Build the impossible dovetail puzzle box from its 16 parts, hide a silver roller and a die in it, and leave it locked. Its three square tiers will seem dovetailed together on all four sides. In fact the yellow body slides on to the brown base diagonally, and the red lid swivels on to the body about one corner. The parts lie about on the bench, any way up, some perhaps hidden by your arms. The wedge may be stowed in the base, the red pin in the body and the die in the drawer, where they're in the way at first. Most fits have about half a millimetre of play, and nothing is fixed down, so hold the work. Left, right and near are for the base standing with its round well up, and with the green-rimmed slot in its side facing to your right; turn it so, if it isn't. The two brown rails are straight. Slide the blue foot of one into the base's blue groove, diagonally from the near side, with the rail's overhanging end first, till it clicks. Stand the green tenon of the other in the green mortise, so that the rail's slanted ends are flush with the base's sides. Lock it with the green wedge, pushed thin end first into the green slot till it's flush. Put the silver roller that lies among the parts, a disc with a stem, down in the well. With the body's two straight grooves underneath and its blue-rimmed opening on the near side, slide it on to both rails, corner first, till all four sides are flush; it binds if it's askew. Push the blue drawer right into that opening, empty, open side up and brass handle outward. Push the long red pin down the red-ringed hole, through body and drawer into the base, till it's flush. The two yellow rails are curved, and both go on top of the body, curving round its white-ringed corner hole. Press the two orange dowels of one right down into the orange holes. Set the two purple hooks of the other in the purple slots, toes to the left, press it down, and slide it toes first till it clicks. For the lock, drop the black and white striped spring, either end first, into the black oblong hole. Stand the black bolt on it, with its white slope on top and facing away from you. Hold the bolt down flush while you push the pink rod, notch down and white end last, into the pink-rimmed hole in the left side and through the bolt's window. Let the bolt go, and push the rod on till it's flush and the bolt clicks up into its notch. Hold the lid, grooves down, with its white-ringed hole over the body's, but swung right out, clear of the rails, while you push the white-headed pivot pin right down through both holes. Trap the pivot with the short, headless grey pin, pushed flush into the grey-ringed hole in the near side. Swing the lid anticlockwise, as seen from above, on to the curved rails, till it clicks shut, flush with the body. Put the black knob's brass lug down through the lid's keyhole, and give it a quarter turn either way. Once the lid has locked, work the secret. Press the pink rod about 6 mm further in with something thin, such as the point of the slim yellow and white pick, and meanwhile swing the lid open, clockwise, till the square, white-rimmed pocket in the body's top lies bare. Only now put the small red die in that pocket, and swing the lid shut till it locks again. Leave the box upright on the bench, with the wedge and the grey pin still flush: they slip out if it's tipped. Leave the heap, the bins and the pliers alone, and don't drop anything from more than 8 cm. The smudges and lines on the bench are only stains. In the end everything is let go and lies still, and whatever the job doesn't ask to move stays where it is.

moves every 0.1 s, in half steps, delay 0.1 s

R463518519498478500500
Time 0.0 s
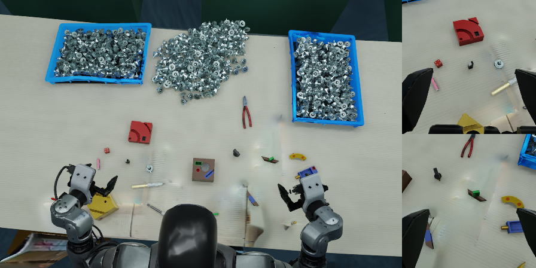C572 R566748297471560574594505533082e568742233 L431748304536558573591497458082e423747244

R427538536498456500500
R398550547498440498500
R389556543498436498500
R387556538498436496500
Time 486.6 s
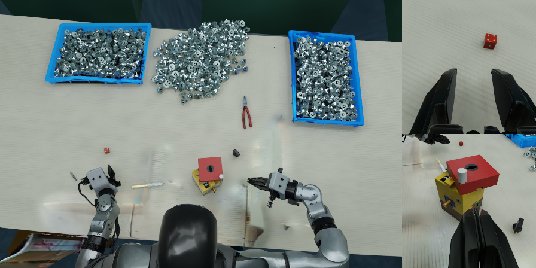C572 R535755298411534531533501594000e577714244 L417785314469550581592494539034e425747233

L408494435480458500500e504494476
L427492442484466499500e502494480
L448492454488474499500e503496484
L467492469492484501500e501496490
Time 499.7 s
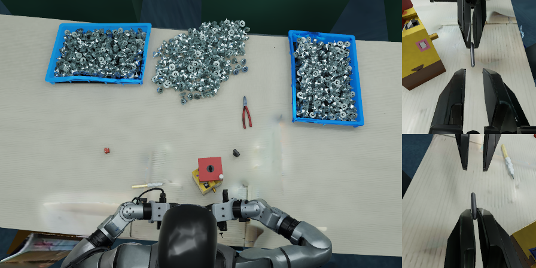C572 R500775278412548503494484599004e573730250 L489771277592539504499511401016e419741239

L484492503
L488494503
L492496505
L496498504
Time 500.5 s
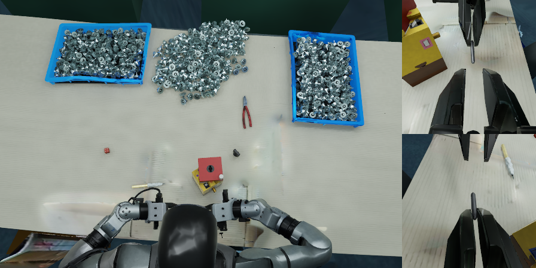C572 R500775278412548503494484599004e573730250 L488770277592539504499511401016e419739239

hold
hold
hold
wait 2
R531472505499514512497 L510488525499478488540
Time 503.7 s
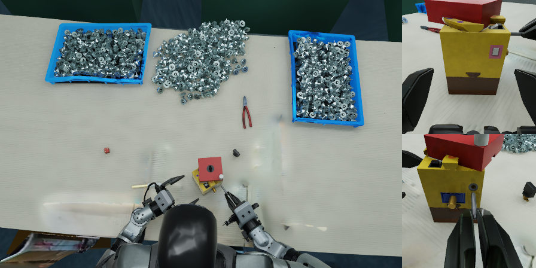C572 R520773291447526581584500555004e574732233 L494774296585508552552500415081e434756233

hold
L515500511
L524500518
L521504516
L513510509
L509510507
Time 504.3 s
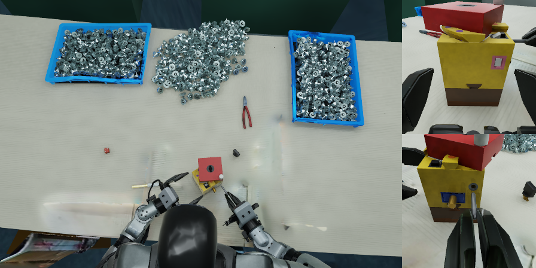C572 R521773291447526581584500555004e574732233 L497774298585506552552500414081e436757235

L513508509
L515508509
L515506509
L513506509
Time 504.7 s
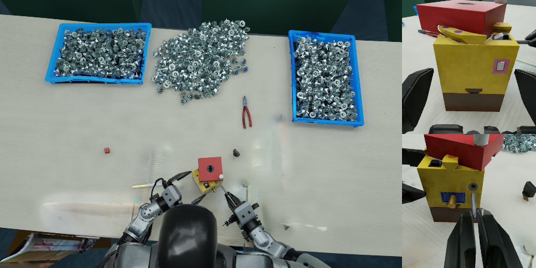C572 R521773291447526581584500555004e574732233 L500774299585507552552500415081e438758237

L513506509
L511506509
L511506509
L511506507
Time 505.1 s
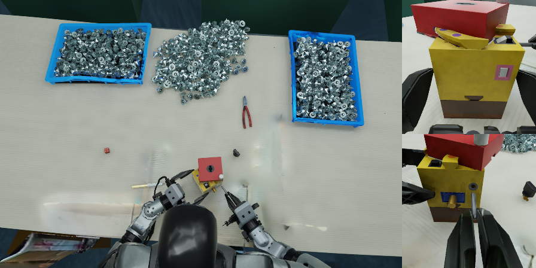C572 R521773291447526581584500555004e574731233 L502774301585507552552500415081e439759238

L506506505
L502504502
hold
hold
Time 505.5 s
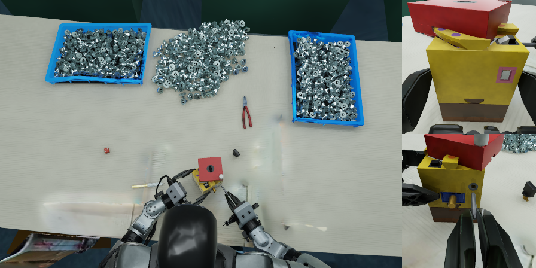C572 R521773291447526581584500555004e574731233 L503775301585507552552500415081e440760239

hold
L500502502500500500460
L502500502500502500460
L500500502502500500460
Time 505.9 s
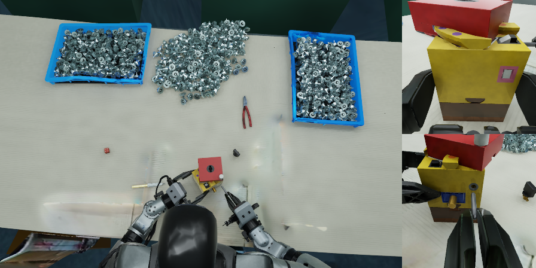C572 R521773291447526581584500555004e574731233 L503775301585508552552500415072e440760239

L500500502500500500460
L500500502500500500460
hold
hold
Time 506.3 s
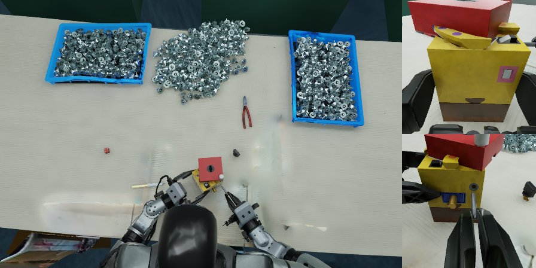C572 R521773291447526581584500555004e574732233 L503775301585507552552500414072e440760239

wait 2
R498500504504502498497
R497500506506504498497
R493502509506504498497
R493504511506504496497
R497504508504502496497
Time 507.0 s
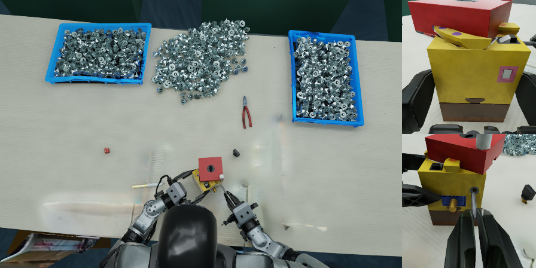C572 R520773292449524583585498553004e573733232 L503775301585508552552500414072e440760239

R500504504
hold
hold
hold
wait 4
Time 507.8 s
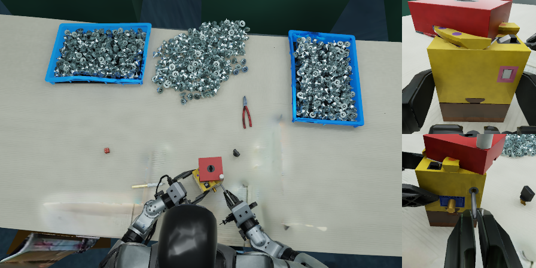C572 R520773293450524583585496553004e573734233 L503775301585508551552500414072e440760239

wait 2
R496500504
R497498506502500502497
R497500506
R497500506
R495498506
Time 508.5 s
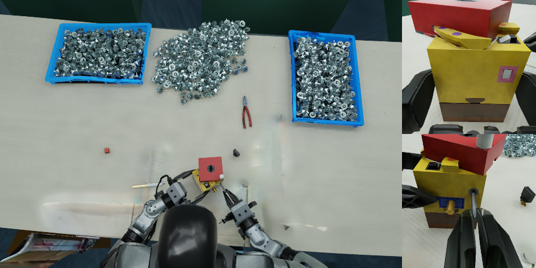C572 R519773294450523583585496552004e572735233 L503775301585508551552500414072e440760239

R497498506
R495500508
R493500511
R493500511
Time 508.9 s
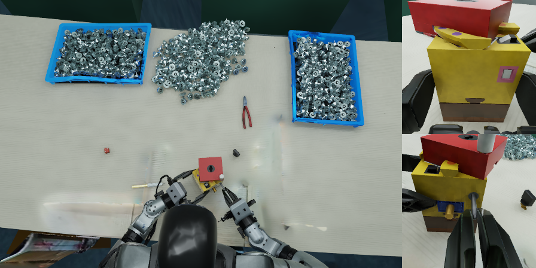C572 R518773295450522584585495552004e572735234 L503775301585508551552500414072e440760239

R495500508
R493500511
R495500508
R493500511
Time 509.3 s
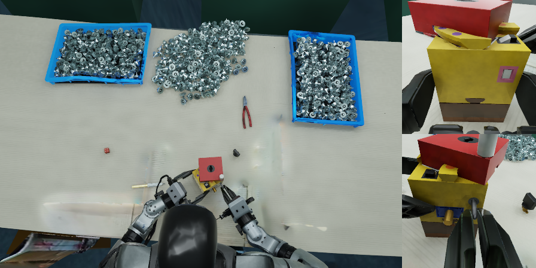C572 R517773297450522584585495552004e572736235 L503775301585508551552500414072e440760239

R493498511
R493500511
R495500506
R500500500500500500497 L502500496
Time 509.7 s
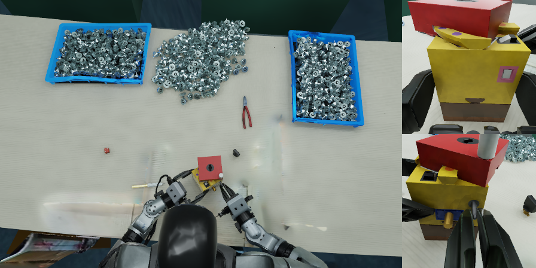C572 R517773298450522584585495552004e571737236 L503775302585507553553500415072e440760239

R500500500 L502500496
L502500496
L502500496
R500500500500500500514 L502500496
R500500500500500500510 L502500496
R500500500500500500507
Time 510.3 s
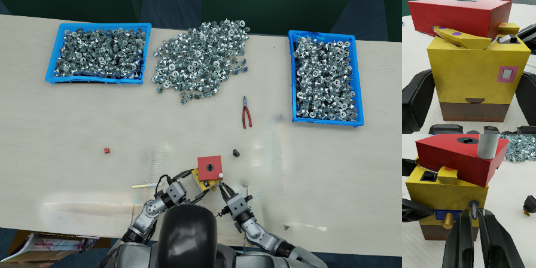C572 R517773298450522584585495552010e571737236 L503775302585508552553500415072e440760239

hold
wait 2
R509500487
R516500473
R516498475513500515500
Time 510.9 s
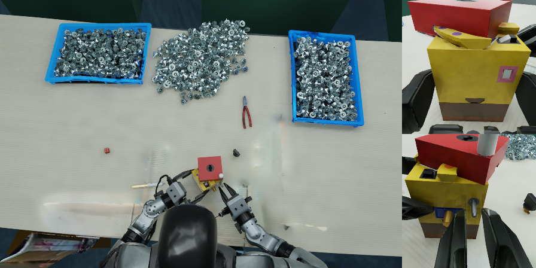C572 R517774297450523583585495552013e571738235 L503775302585507552552500415072e440760239

R509496485525500530500
R504496496522500524487
R506496498513498511487
R504496498
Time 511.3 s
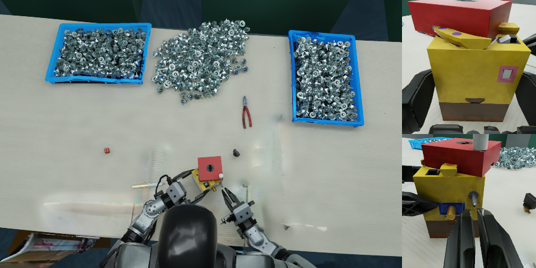C572 R519774295449508585586501552002e569741232 L503775302585507552552500415072e440760239

hold
hold
hold
hold
hold
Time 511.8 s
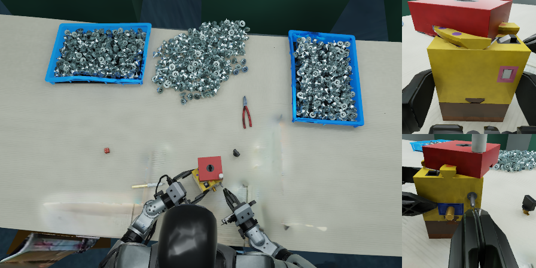C572 R519773294448507585585500552000e568741232 L503775302585507552552500415072e440760239

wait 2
R498500500
R496500502
R493500507
R491502509
R493502507
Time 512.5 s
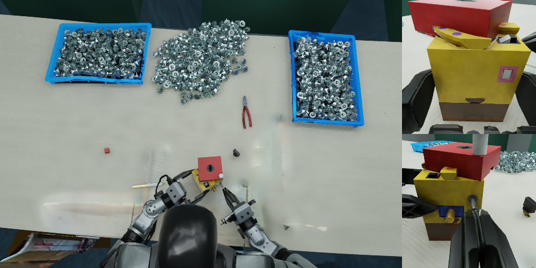C572 R518773295448507585585500553000e568741232 L503775302585507552552500415072e440760239

R493502509
R493502511
R493502509
R495502508
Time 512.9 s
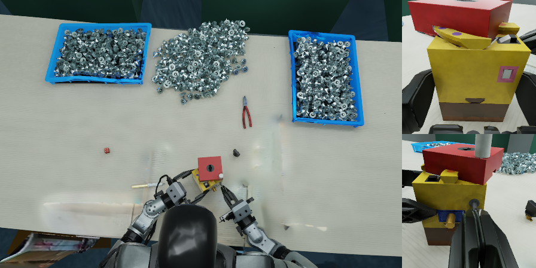C572 R517773297447506585585499553000e568742233 L503775302585507552552500415072e440760239

R493502511
R493502511
R493502511
R493502511
